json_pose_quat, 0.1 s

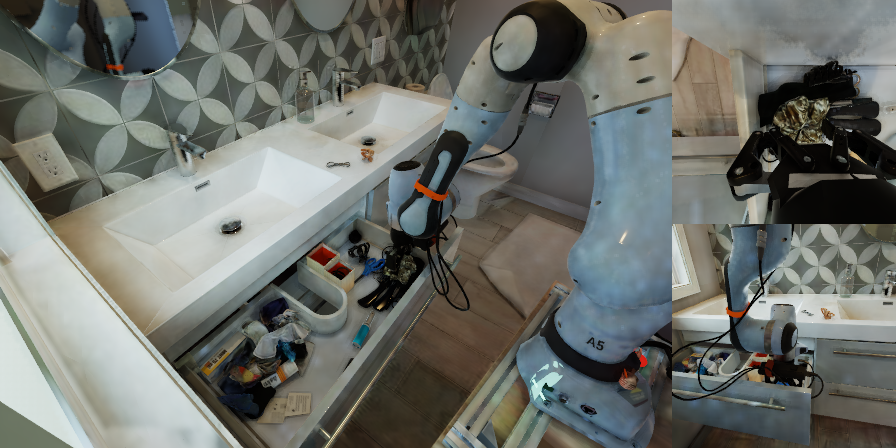R 436 -82 -224, -12 0 -99, -18 98 2, 68. Camera 59 527 524, 57 -51 -64, -67 -75 0
{"arm": {"position": [0.436, -0.082, -0.224], "rotation": [0.059, 0.088, -0.994, -0.003], "gripper": 0.068}}

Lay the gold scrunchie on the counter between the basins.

{"arm": {"position": [0.436, -0.084, -0.227], "rotation": [0.051, 0.086, -0.995, 0.003], "gripper": 0.027}}
